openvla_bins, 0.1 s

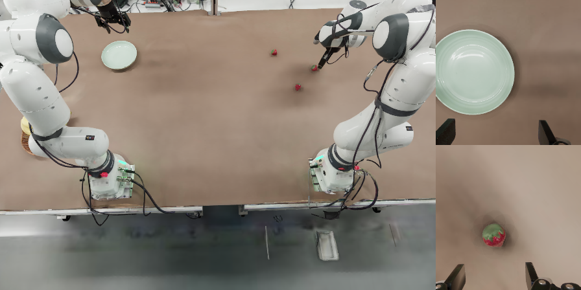R 567 -442 1294, 1 36 93, 61 -74 28, 64. L -486 -556 1186, 1 35 94, 100 -3 0, 85. Camera 1131, 0 -35 -94

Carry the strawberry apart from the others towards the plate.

128 128 128 128 128 127 192 128 128 129 128 128 128 255
